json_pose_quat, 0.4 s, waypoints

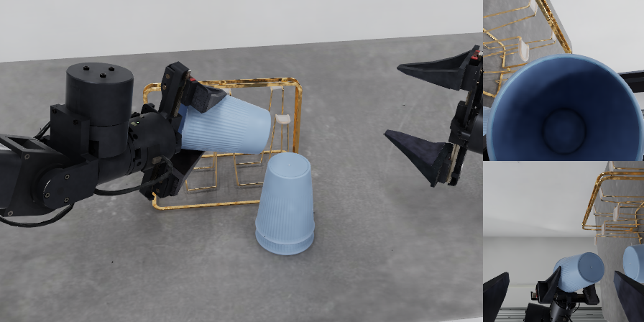R 214 -187 236, 64 77 0, 0 0 -100, 87. L 253 34 205, 66 -71 -25, 2 -32 95, 74. Camera -340 74 598, 79 -11 -61, -13 -99 0
{"right": {"position": [0.214, -0.187, 0.236], "rotation": [0.664, -0.666, 0.240, -0.240], "gripper": 0.087}, "left": {"position": [0.253, 0.034, 0.205], "rotation": [0.541, 0.763, 0.212, 0.283], "gripper": 0.074}}

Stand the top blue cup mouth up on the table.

{"right": {"position": [0.209, -0.203, 0.234], "rotation": [0.660, -0.676, 0.234, -0.230], "gripper": 0.088}, "left": {"position": [0.254, 0.058, 0.183], "rotation": [0.417, 0.838, 0.165, 0.311], "gripper": 0.034}}
